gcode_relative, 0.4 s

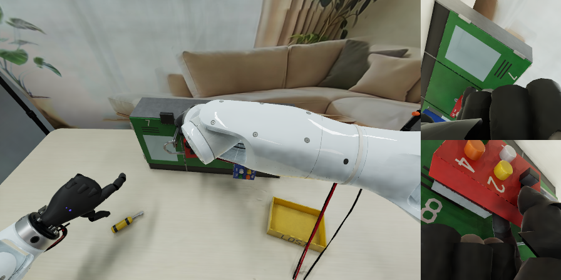R 547 50 231, 4 32 -95, -100 1 -3, 21, tips -4 -136 189, -3 -165 188, -20 -127 109, -5 -129 101, 11 -124 92. L 436 286 166, 68 -19 -71, 60 -41 69, 94, tips -63 75 188, -55 183 194, -34 122 110, -15 126 104, -3 128 97. Camera 161 -12 613, 71 1 -70, 0 -100 -1

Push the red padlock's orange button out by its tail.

T1 G91 G1 X-0.8 Y-12.3 Z-2.4 A3.6 B-0.1 C-1.3 S0.0
T2 G91 G1 X0.0 Y0.0 Z0.0 A0.0 B0.0 C0.0 S94.6
